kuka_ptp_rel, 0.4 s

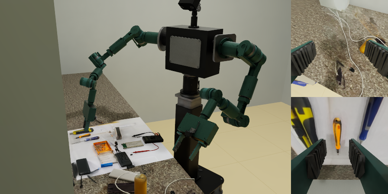R joints -48 55 41 -67 40 74 -121, 575 -380 68, 23 -9 -97, 35 94 0, 35. L joints 58 79 -88 -97 0 84 -16, 617 459 265, 73 -1 -68, 0 -100 1, 80. Torso joints 45. Base. Camera 1438 1086 886, -65 -68 -34, -72 69 0

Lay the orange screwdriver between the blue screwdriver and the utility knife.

R: PTP_REL {A1 -2.40, A2 -6.35, A3 2.92, A4 -6.52, A5 3.47, A6 1.63, A7 -0.26}
R: GRIP(34.8)
SET_base({forward 0.0, left 0.0, turn_left 0.13})
